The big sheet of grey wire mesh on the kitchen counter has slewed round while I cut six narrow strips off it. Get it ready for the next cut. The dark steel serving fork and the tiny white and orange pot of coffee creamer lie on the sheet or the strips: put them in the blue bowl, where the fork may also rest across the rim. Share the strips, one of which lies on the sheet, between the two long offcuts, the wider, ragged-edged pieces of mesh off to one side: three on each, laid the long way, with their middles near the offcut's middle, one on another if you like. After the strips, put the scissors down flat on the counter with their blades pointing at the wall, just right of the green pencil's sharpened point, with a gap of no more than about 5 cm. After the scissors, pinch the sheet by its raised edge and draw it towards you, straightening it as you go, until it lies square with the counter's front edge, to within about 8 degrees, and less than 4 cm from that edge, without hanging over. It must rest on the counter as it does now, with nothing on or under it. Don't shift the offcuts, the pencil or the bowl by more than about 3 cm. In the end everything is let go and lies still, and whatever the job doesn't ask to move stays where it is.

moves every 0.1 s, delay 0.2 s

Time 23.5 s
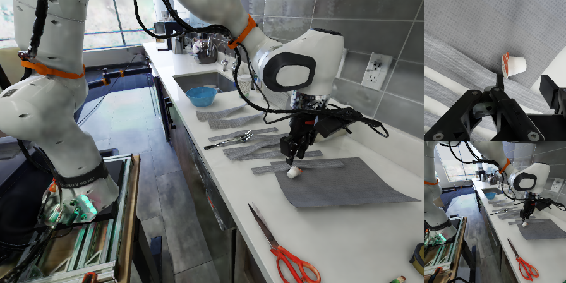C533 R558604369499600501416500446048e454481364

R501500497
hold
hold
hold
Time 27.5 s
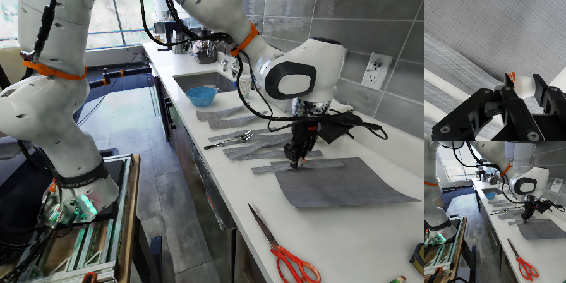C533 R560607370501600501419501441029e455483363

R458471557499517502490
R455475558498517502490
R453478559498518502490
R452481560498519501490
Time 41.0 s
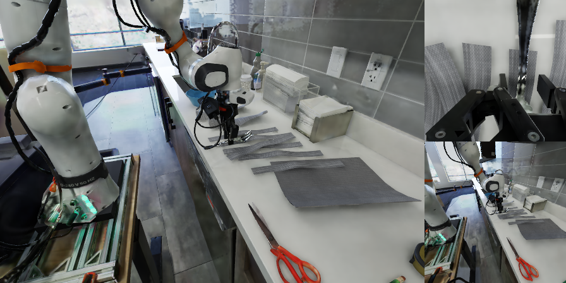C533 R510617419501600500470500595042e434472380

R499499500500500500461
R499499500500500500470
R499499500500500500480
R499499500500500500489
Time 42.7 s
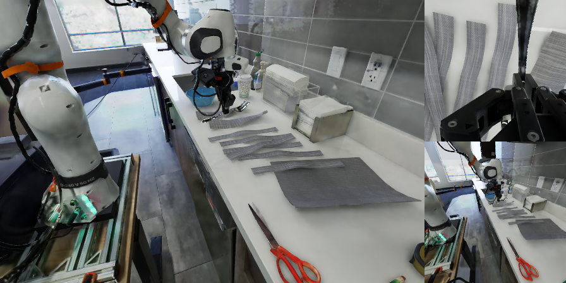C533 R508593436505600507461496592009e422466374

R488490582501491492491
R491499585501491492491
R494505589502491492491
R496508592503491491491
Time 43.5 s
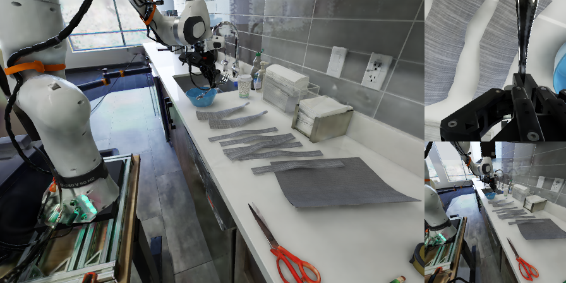C533 R496583489517597519437496578009e424471388

R497507596504491491491
R499514586504492492491
R500521576504493492491
R504532557503496494491
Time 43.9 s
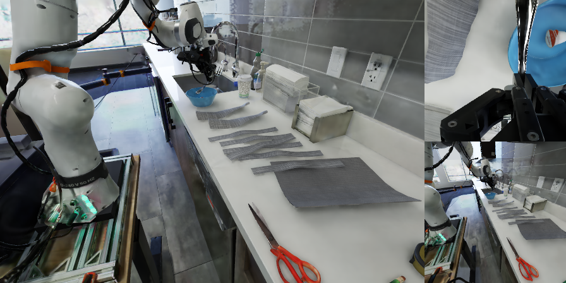C533 R492583515521594525428497570009e428479400

R505541542502499495491
R507541527501500496491
R507539518500501496491
R507531512500502496491
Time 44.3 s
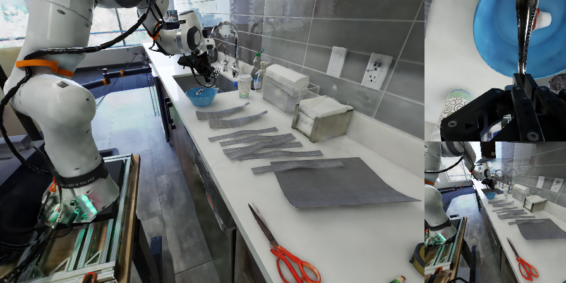C533 R490591530522593530424498565009e431487410

R506525509500502497491
R505519508500502497491
R504516507501502497491
R504513507501502496491
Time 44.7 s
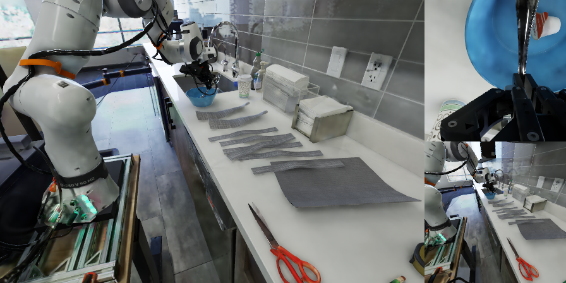C533 R491600531523593529424498565009e433493415

R503512506500502496491
R503511506500502497491
R502510506500501497491
R503508506501501497491
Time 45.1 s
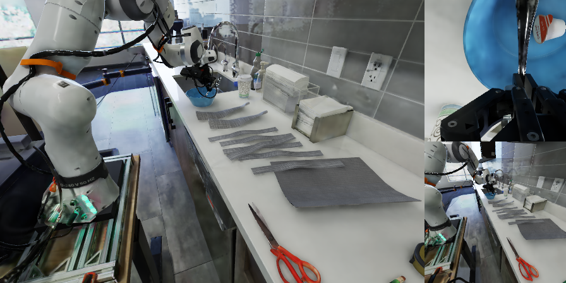C533 R491603532523593529424498565009e433494416

R503506506500501497491
R503505506500501497491
R503504505500502497491
R503504505500501497491
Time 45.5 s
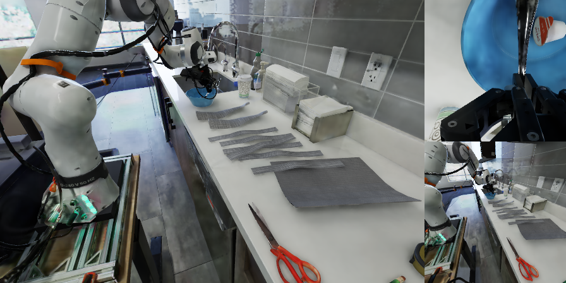C533 R491604532523593530424498565009e434495416

R502504505
R501504504
R501502502
hold
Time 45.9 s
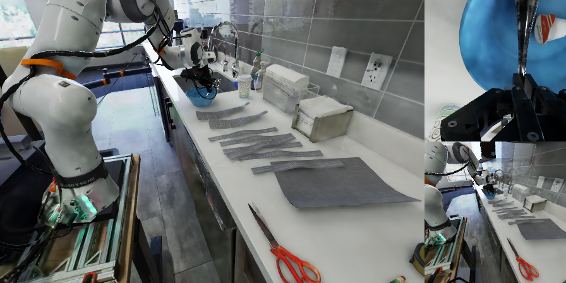C533 R492605533525592529424500565009e433496417

hold
hold
hold
hold
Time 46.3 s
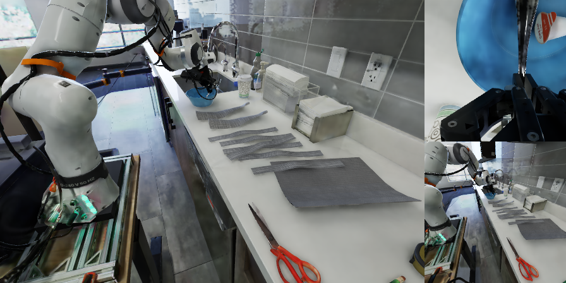C533 R492605533526592529424500566009e433497418

hold
R499499499500500500540
R499499499500500500540
R499499499500500500540
R499500499500500500540
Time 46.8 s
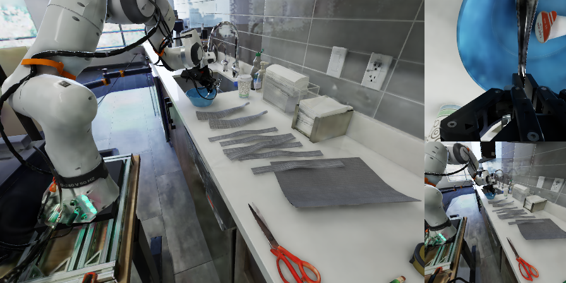C533 R492605534526592530424500566015e433497418

R496489495500500500532
R493479492500500500523
R490464483500500500514
R487454474499501501506
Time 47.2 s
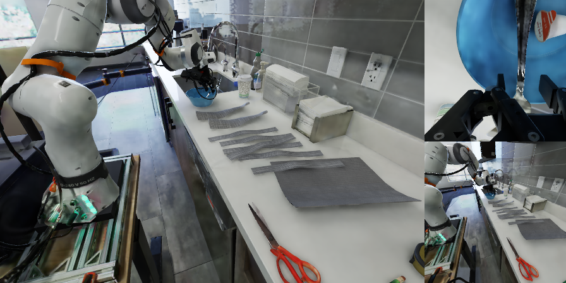C533 R492604534526592530424500565050e433496417

R491458459497504503500
R496467447496507505500
R508482430495511507500
R518495419495514509500
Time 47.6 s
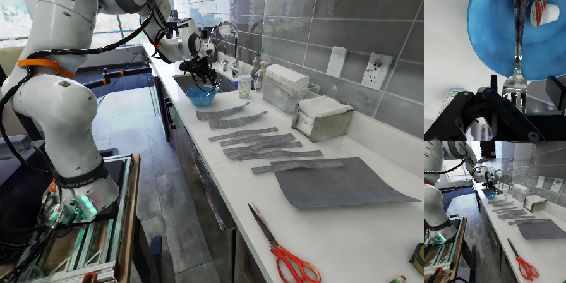C533 R492593531528591531425500567060e431489412

R525502409495516510500
R527505405495517511500
R525504404496517511500
R523502406496517511500
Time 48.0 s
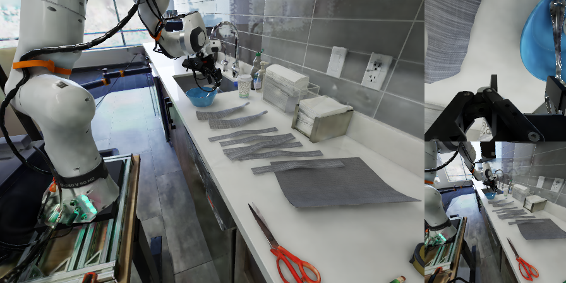C533 R501590511527593524436498577060e430481403

R522501407496516511500
R521501409496515511500
R521501410496515511500
R522501412497514511500
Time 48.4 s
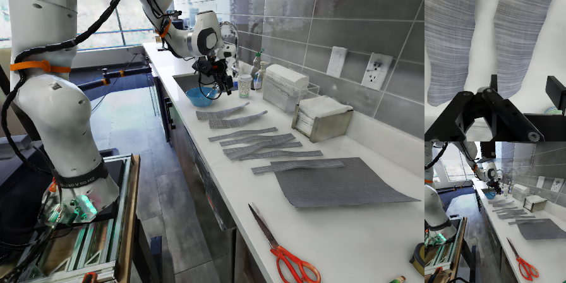C533 R514591484523596516453497588060e432476394

R522501413497514512500
R522501414498514512500
R522503416498514512500
R522505418498515511500
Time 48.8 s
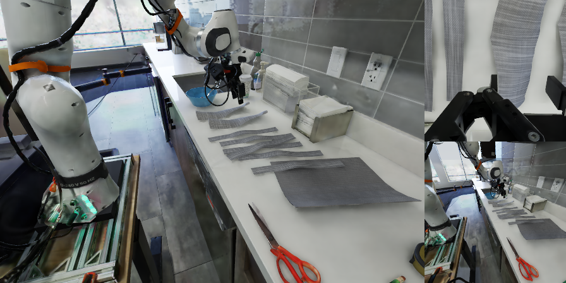C533 R525592458518598508470497596060e433473386

R521511421498515511500
R521517423499515511500
R519523433499513511500
R518529441500512511500
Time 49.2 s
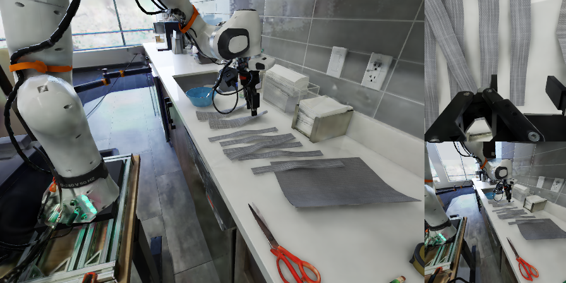C533 R536594431511599502489499599060e436473381

R514528460500508509500
R511524474501506508500
R506516491501502506500
R501508501502500505500
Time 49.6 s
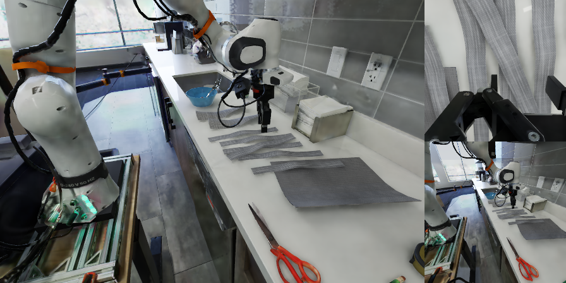C533 R542601411505600498504501600060e441475379

R499503505502498504500
R497501506503498504500
R497501505503498504500
R496502505503498504500
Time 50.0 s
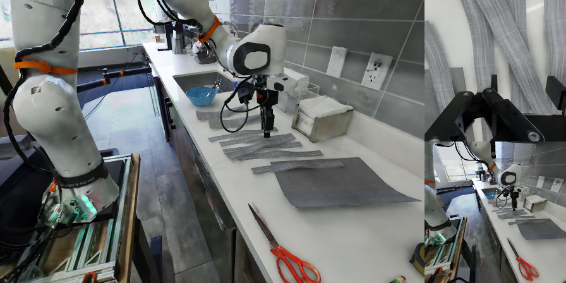C533 R543603409504600498506502600060e444477380

R497502504502498503500
R499502503
R500502501
hold
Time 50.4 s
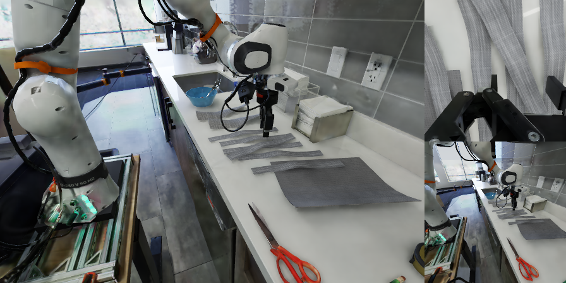C533 R542603410501600499505501600060e444477380

hold
hold
hold
hold
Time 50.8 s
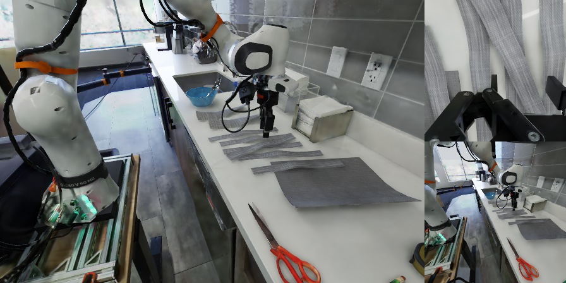C533 R543604410500600500504500600060e445478380

hold
R500509502
R500519503
R500526503
R502531503
R505528502
R506525501
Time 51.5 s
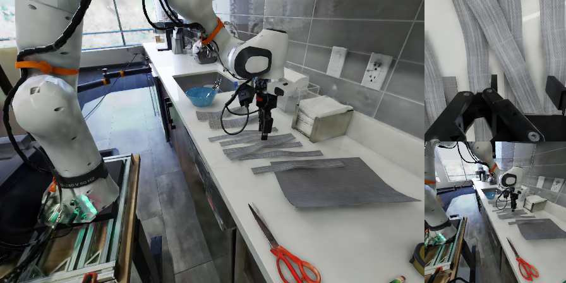C533 R541608411499600500504500600060e446479381

R506519501
R506515501
R506511501
R506509501
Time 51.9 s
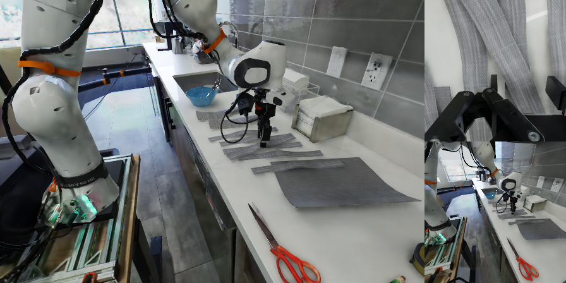C533 R541615411498600499505501600060e449482383

R506508501
R506507501
R505505501
R505504501
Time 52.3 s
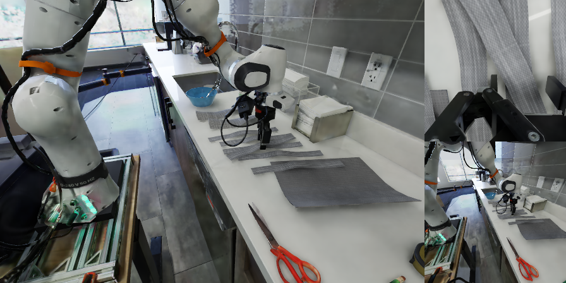C533 R541618411498600499505501600060e450483383

R505502501
R505502501
R505501501
R503502501
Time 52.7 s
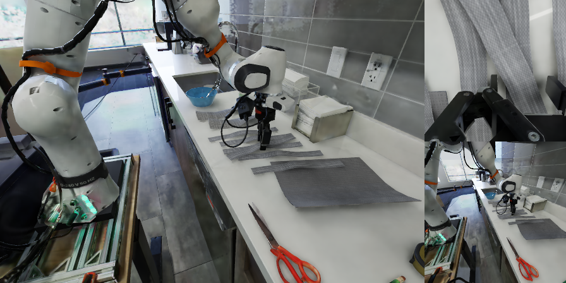C533 R542619411498600499505501600060e451484383

R502502500
hold
hold
hold
